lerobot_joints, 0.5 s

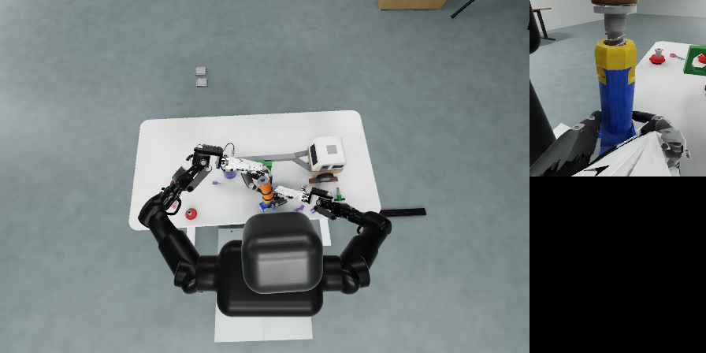R joints 44 -27 4 77 -62 2 27, 295 4 78, -47 85 -26, 87 48 0, 31, tips -17 117 200, -17 166 214, -29 117 165, -49 121 160, -70 124 156. L joints -63 33 -44 -84 60 -60 -6, 297 12 302, -73 -57 -37, 62 -78 -2, 39, tips 19 100 206, 21 170 209, 30 114 158, 51 119 153, 72 125 149. Camera 2 26 1207, 35 -1 -94, 0 -100 1
{"right_j1.pos": 44.4, "right_j2.pos": -27.4, "right_j3.pos": 3.6, "right_j4.pos": 76.9, "right_j5.pos": -62.5, "right_j6.pos": 2.3, "right_j7.pos": 26.6, "right_grip.pos": 32, "right_thumb_x.pos": -17.1, "right_thumb_y.pos": 117.0, "right_thumb_z.pos": 199.5, "right_index_x.pos": -17.4, "right_index_y.pos": 165.8, "right_index_z.pos": 214.3, "right_middle_x.pos": -28.7, "right_middle_y.pos": 117.2, "right_middle_z.pos": 164.8, "right_ring_x.pos": -49.4, "right_ring_y.pos": 121.1, "right_ring_z.pos": 159.9, "right_little_x.pos": -69.8, "right_little_y.pos": 124.1, "right_little_z.pos": 155.5, "left_j1.pos": -62.7, "left_j2.pos": 33.2, "left_j3.pos": -43.8, "left_j4.pos": -84.5, "left_j5.pos": 59.8, "left_j6.pos": -59.6, "left_j7.pos": -6.3, "left_grip.pos": 39, "left_thumb_x.pos": 19.2, "left_thumb_y.pos": 100.2, "left_thumb_z.pos": 206.4, "left_index_x.pos": 20.7, "left_index_y.pos": 169.5, "left_index_z.pos": 209.0, "left_middle_x.pos": 30.1, "left_middle_y.pos": 114.3, "left_middle_z.pos": 157.6, "left_ring_x.pos": 51.0, "left_ring_y.pos": 119.3, "left_ring_z.pos": 153.0, "left_little_x.pos": 71.7, "left_little_y.pos": 124.6, "left_little_z.pos": 148.8}

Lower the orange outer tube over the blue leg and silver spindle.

{"right_j1.pos": 44.4, "right_j2.pos": -27.4, "right_j3.pos": 3.6, "right_j4.pos": 76.9, "right_j5.pos": -62.5, "right_j6.pos": 2.3, "right_j7.pos": 26.6, "right_grip.pos": 0, "right_thumb_x.pos": -17.1, "right_thumb_y.pos": 116.9, "right_thumb_z.pos": 199.6, "right_index_x.pos": -17.4, "right_index_y.pos": 165.9, "right_index_z.pos": 214.3, "right_middle_x.pos": -28.7, "right_middle_y.pos": 117.2, "right_middle_z.pos": 164.8, "right_ring_x.pos": -49.4, "right_ring_y.pos": 121.1, "right_ring_z.pos": 159.9, "right_little_x.pos": -69.8, "right_little_y.pos": 124.1, "right_little_z.pos": 155.5, "left_j1.pos": -77.7, "left_j2.pos": 33.9, "left_j3.pos": -34.2, "left_j4.pos": -87.9, "left_j5.pos": 72.3, "left_j6.pos": -58.2, "left_j7.pos": -12.9, "left_grip.pos": 0, "left_thumb_x.pos": 19.1, "left_thumb_y.pos": 99.3, "left_thumb_z.pos": 206.4, "left_index_x.pos": 20.7, "left_index_y.pos": 169.6, "left_index_z.pos": 209.0, "left_middle_x.pos": 30.1, "left_middle_y.pos": 114.3, "left_middle_z.pos": 157.4, "left_ring_x.pos": 51.0, "left_ring_y.pos": 119.3, "left_ring_z.pos": 153.0, "left_little_x.pos": 71.7, "left_little_y.pos": 124.6, "left_little_z.pos": 148.8}
